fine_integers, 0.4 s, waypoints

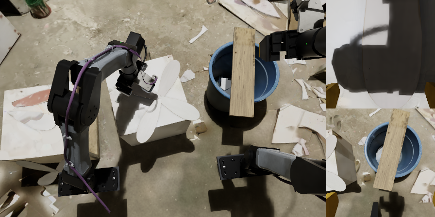R 277 -320 685, 47 1 -88, 2 -100 0, 93. L 374 105 350, 3 -2 -100, -83 55 -4, 88. Camera -3 15 1169, 29 -2 -96, -10 -100 -1
27650,-32045,68492,-30425,-229,-7633,9300,37398,10484,35045,-14780,27466,-478,8828

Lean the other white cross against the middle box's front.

27643,-32033,68497,-30420,-229,-7633,9300,36588,10965,32586,-15048,27673,166,8132
